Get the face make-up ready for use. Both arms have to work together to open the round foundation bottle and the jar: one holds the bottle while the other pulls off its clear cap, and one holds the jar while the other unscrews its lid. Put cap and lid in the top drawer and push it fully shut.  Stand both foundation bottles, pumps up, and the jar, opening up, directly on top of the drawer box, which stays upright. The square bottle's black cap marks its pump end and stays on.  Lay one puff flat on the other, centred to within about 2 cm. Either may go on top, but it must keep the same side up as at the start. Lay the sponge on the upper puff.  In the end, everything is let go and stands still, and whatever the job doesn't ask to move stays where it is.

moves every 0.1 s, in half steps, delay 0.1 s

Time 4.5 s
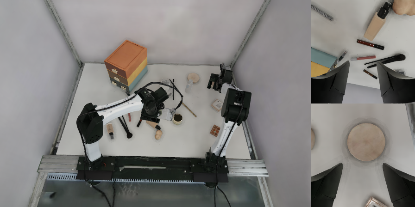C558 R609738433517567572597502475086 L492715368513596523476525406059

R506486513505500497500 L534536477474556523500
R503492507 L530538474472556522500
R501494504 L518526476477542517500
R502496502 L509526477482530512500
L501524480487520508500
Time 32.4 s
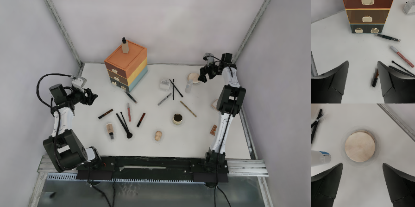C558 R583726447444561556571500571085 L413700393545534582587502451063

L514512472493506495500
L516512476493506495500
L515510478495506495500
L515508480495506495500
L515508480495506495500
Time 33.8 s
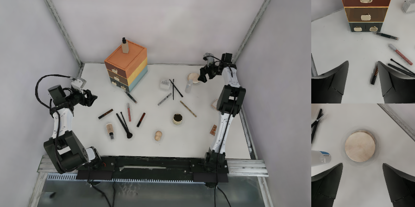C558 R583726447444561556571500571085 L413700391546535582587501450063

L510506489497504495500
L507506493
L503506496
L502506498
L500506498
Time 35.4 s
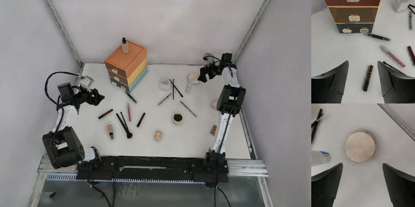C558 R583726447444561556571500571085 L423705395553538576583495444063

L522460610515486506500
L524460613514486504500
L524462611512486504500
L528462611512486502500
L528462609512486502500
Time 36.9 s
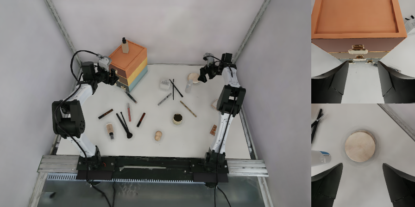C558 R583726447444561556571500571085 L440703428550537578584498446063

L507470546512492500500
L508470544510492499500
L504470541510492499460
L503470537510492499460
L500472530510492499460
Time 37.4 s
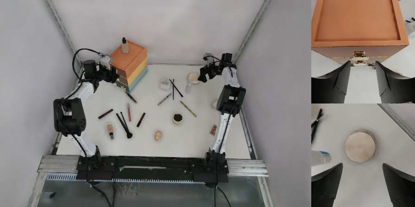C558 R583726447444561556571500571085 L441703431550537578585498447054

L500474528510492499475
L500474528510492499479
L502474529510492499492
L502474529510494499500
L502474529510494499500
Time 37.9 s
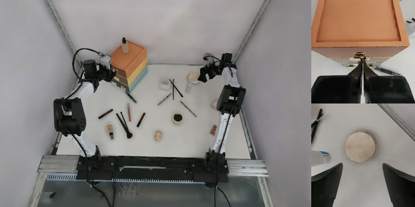C558 R583726447444561556571500571085 L441702431550537578585498447000

L500474528510494499500
L500474528510494499500
L500474528510494499500
L500474528510494499500
L500474528510494499500
L500474528510494499500
L500474524510494501500
L503474521510496501500
L503474519510496501500
L503474519510498499500
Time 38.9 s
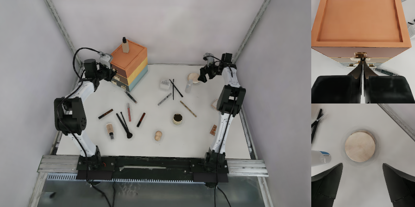C558 R583726447444561556571500571085 L441702432548537579586498449000

L502474516510498499500
L502474516510498499500
L504474517510498499500
L504474517510498499500
L502474516512498500500
L504474517512498502500
L502474516512498502500
L502474516512498502500
L502474516512498502500
L502474516510498499500
L504474517512498500500
L502474516510498499500
L502474516510498501500
L502474516510498501500
L502474516512498502500
L502476514510500499500
L504476515510500499500
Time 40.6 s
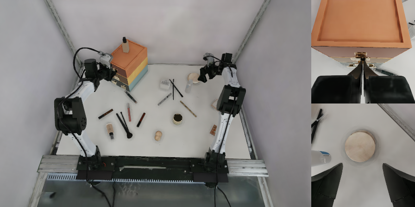C558 R583726447444561556571500571085 L441702433548537580586498449000

L502474514510500499540
L502474514510500499540
L504474515510500499540
L504478511508500499523
L505480509508500499519
L503486505504500499511
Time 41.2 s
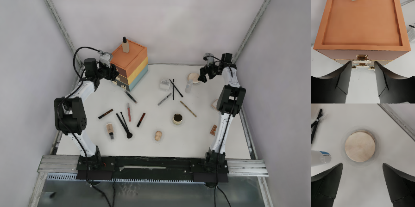C558 R583726447444561556571500571085 L441700434547535581586500450054

L502490502
L502492502
L503492505
L505492509
L506494511500502500500
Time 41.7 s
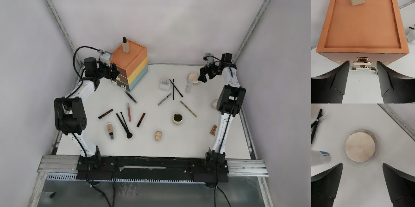C558 R583726447444561556571500571085 L441698435547533582586501450060

L508498513
L505502509
L504504503
L504506501
L504504501
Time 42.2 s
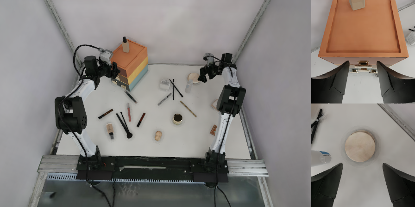C558 R583726447444561556571500571085 L441697436548533582586502449060

L504506501
L504504501
L504506501
L504504501
L502506500
L504506501
L502504500
L502504500
L504506501
L504506501
L504504501
L504506501
L504506501
L504504501
L504504501
L502504500
L502506500
L504506501
L504504501
L504506501
L502504500
L502506500498500500460
L502508500498500500460
L502508500498500500460
L502510500498500500462
L502510500498500500462
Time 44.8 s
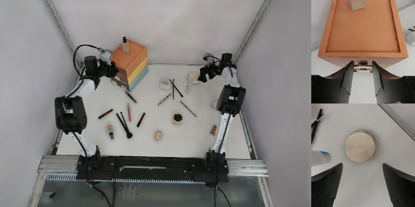C558 R583726447444561556571500571085 L442697436548533581586501449039

L502512500498500500462
L502514500
L500514500
L487516476
L473516452
L458518429
L451520408494502501490
L448520403492502501490
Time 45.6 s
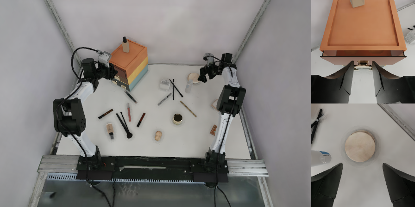C558 R583726447444561556571500571085 L439697432548531582586502449039

L450520404492502503490
L448520403492502503490
L448522401492502503490
L446522399492500503490
L448522399492500501490
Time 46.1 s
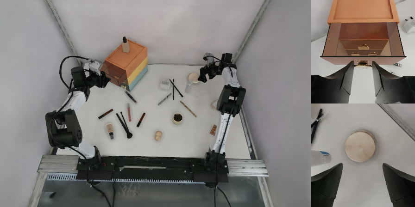C558 R583726447444561556571500571085 L430697417548531582586502449039

L451522406492500501490
L456522413492500501490
L464522426492500501490
L469522437492500501490
L479522450492500501526
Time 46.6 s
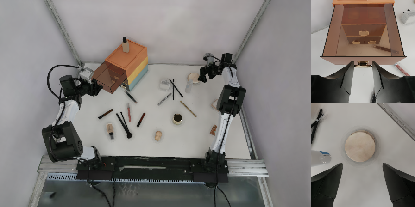C558 R583726447444561556571500571085 L422697404549531582586502449039

L485522461492500501526
L484520457494500501525
L487518450492502501500
L488518446492502499500
L496516447492504497500
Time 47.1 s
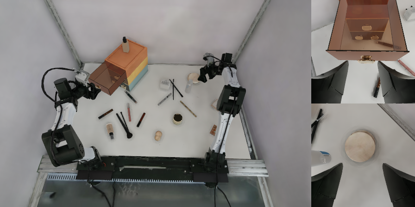C558 R583726447444561556571500571085 L417697400546532583587504451064

L501520452490506497500
L505524454491506495500
L504524456491506495500
L502520456491506495500
L504518456491506495500
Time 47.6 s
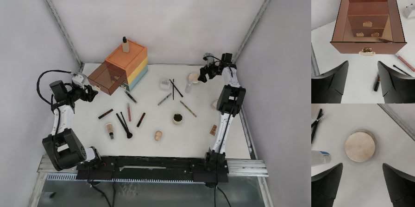C558 R583726447444561556571500571085 L414696397545532583587504451064

L508520463491506495500
L511518469493506495500
L514518474493506495500
L512516475493506495500
L512516475493504495500
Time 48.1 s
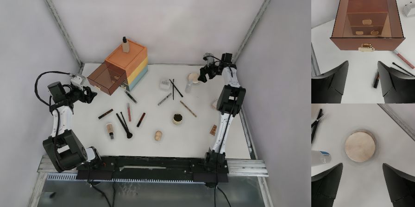C558 R583726447444561556571500571085 L413697394546533583587504450064

L512516475493504495500
L511514477495504495500
L511514477495504495500
L511514477495504495500
L509514477495504495500
L509516477495504495500
L509514479495504495500
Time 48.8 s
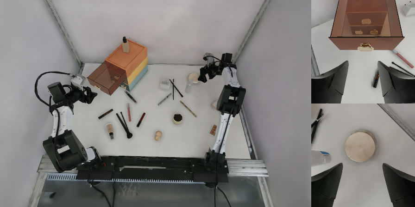C558 R583726447444561556571500571085 L414697394546533582586504450064

L509516481495504495500
L509516483493502495500
L509516483493502495500
L509516483493502495500
L509516483495502495500
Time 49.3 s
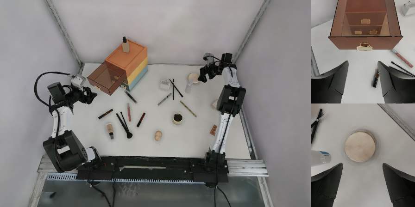C558 R583726447444561556571500571085 L414697393547533582586503449064

L508516485495502495500
L508516485495502495500
L508514485495502495500
L508514485495502495500
L506514485495502495500
L506514485495502495500
L508514485495502495500
L508514485495502495500
L515522470479498489500
L523530455466496483500
L531538442453492477500
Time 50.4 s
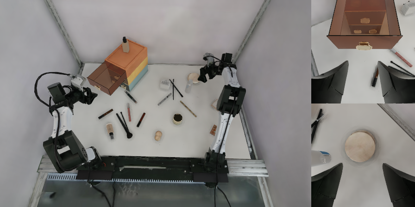C558 R583726447444561556571500571085 L414698392547534581586501449064

L532536436445488474500
L530532436441484475493
L532530434438482479493
L535532430438482481493
L535536428436480482500
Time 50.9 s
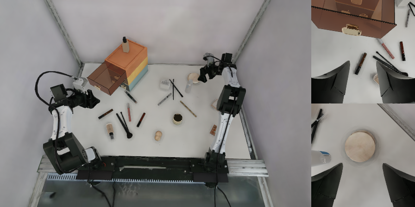C558 R583726447444561556571500571085 L419703383548550572588477458057

L531536426435478486500
L531534426435476490500
L529534423434476494494
L530534422436474499494
L528534419435474503493
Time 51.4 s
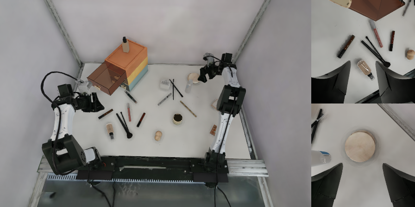C558 R583726447444561556571500571085 L425710373545569557589461477053

L526534419436472507500
L524532419438470511500
L522530418439470515500
L522530416440468522500
L521532414442468526500
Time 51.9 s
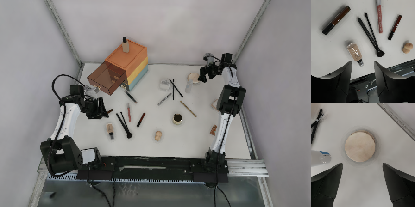C558 R583726447444561556571500571085 L432716361536586536592461500048

L519534412445466530500
L515538409446466535500
L514542407449466541500
L510544406453466542500
L500540419460470539500
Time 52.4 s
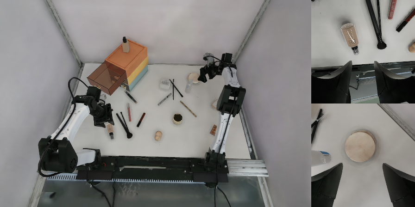C558 R583726447444561556571500571085 L439720350519597517596478518048

L487544437469474532500
L481546453474478524500
L480546459479484521500
L485542467483488518500
L488536474488492514500
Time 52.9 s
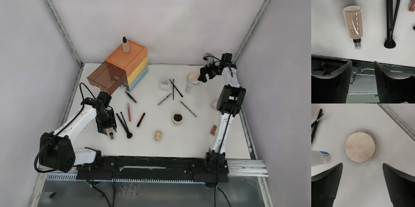C558 R583726447444561556571500571085 L441726343507600506595492530048

L487532476490494513500
L487532478490494513500
L487532476490496513500
L487530478490496513500
L485524478490496513500
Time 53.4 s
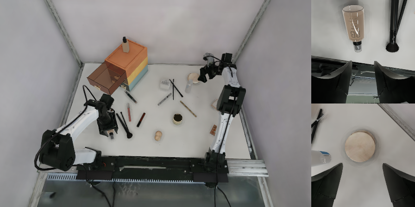C558 R583726447444561556571500571085 L442730342505600505595494531048

L485518480490496511500
L485514480490496511500
L483512477488498510500
L483512475488498510500
L483512475488498510500
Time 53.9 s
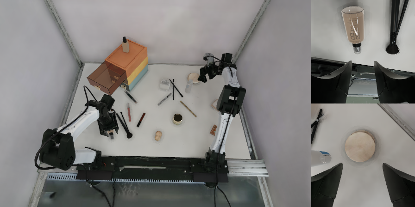C558 R583726447444561556571500571085 L442731342504600505594495532048

L483512475488498510500
L483512475490498511500
L483512475490498511500
L483512475490498511500
L483512475488498510500
L483512475488498510500
L485510478491498509500
L487508478491498507500
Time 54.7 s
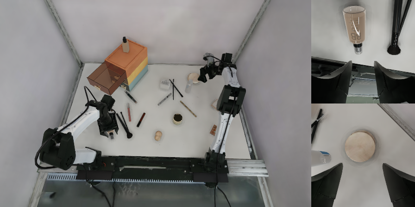C558 R583726447444561556571500571085 L441731342503600504594496533048

L487508478491498507500
L487506480491500507500
L489506480491500507500
L489506480491500507500
L489506480491500507500
L489506480491498507500
L487506480491498507500
L489506480491500507500
L489504480491500507500
L488504482491500505500
L488504482491500505500
L490504482491500505500
L491504480491500505500
L491504480491500505500
L490504482491500505500
L490504482491500505500
L490504482491500505500
L490504482491500505500
L490504482491500505500
L490504482493500505500
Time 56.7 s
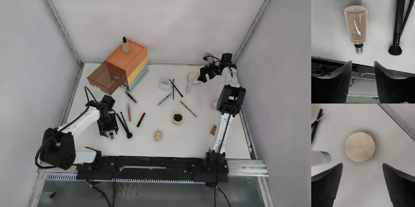C558 R583726447444561556571500571085 L441732342502600503594497533048

L492504487495500503500
L493502491
L496500497
hold
hold
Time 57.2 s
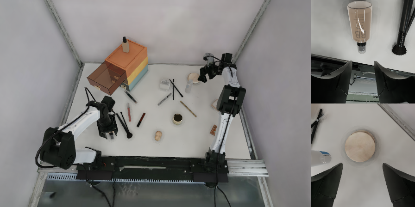C558 R583726447444561556571500571085 L440732340500600501594499533048

hold
L498518500
L498536498
L498548500500498500500
L501548508
L503540519508498499500
L505534523510498498500
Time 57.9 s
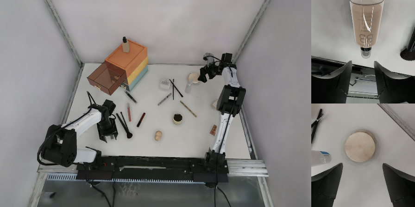C558 R583726447444561556571500571085 L439739336499600496594503533048

L505528523510498498500
L505526521508498497500
L503518519506498499460
L504512517506498499460
L502506516506498499463
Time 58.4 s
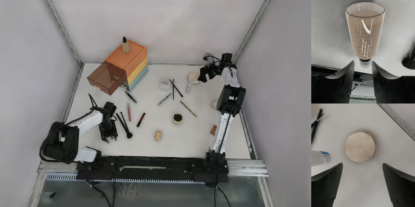C558 R583726447444561556571500571085 L439743337499600498594502533029

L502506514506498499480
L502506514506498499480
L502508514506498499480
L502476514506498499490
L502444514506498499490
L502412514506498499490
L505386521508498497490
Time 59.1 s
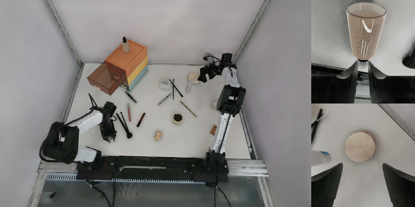C558 R583726447444561556571500571085 L439741337499600497594502533021

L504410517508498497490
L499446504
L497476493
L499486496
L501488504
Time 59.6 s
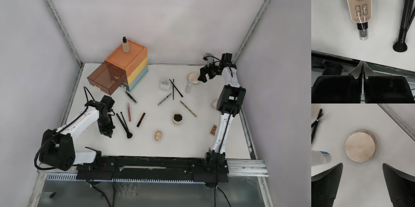C558 R583726447444561556571500571085 L439730339499600500594501533000

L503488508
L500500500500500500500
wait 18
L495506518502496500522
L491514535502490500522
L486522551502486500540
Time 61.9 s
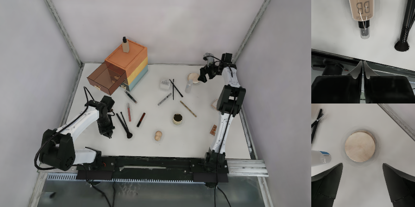C558 R583726447444561556571500571085 L439730338499600498594502534011

L484524566506484499524
L491530563510490498523
L495532558515494496508
L501524545514500498505
L502526531510502498500
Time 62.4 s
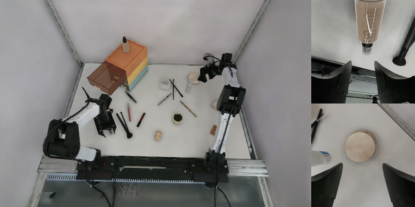C558 R583726447444561556571500571085 L436736345499600497591502542049

L502528516506502499500
L499530510
L499528510
L501524510
L501522510
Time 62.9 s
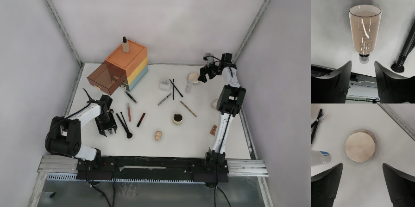C558 R583726447444561556571500571085 L437740346499600499591501542050

L499522508
L499524508
L499518508
L499512508
L499506508
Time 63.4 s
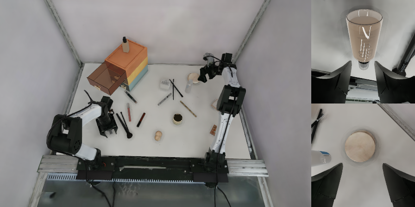C558 R583726447444561556571500571085 L437744347499600499591501542050

L499506508
L497504506
L497504504
L497504504
L497504504
L497504504
L497504504
L497504504
L497504504
